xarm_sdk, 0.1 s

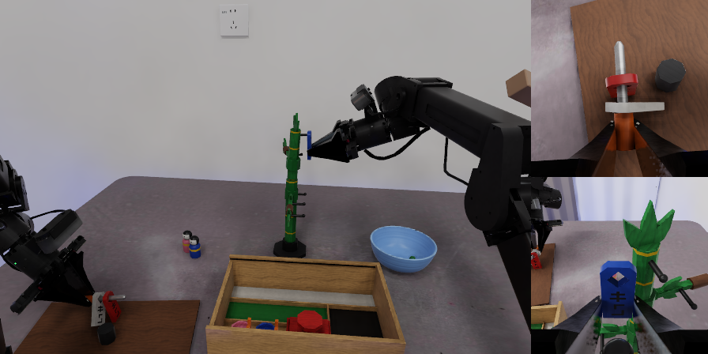R 491 -7 258, 4 93 -37, 100 -4 1, 24. L 258 365 46, 9 -64 -76, -99 -2 -10, 13. Camera -195 -17 478, 92 14 -38, 15 -99 0
right.set_servo_cartesian([490.9, -7.4, 258.3, 177.9, -68.6, 89.6])
right.set_gripper_position(227)
left.set_servo_cartesian([257.8, 364.6, 46.2, -172.4, -39.7, -93.9])
left.set_gripper_position(127)

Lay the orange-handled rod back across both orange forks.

right.set_servo_cartesian([490.8, -7.2, 258.3, 177.9, -68.6, 89.7])
right.set_gripper_position(127)
left.set_servo_cartesian([257.0, 367.8, 67.9, -173.7, -31.2, -92.3])
left.set_gripper_position(0)
